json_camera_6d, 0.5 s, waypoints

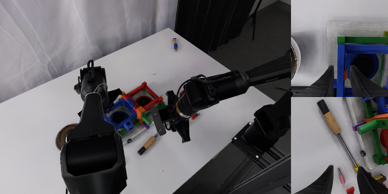R 84 86 636, -18 41 89, -27 -89 36, 34. L -157 56 700, -8 50 87, 77 -52 37, 23. Camera 697, 0 -61 -79
{"right": {"position": [0.084, 0.086, 0.636], "rotation": [-0.946, 0.172, -0.276, -0.268, -0.893, 0.360], "gripper": 0.034}, "left": {"position": [-0.157, 0.056, 0.700], "rotation": [-0.632, -0.695, 0.343, 0.771, -0.521, 0.366], "gripper": 0.023}}

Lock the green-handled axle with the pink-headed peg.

{"right": {"position": [0.170, 0.087, 0.742], "rotation": [-0.825, 0.446, -0.348, -0.565, -0.654, 0.503], "gripper": 0.036}, "left": {"position": [-0.158, 0.056, 0.700], "rotation": [-0.632, -0.695, 0.343, 0.771, -0.521, 0.366], "gripper": 0.022}}
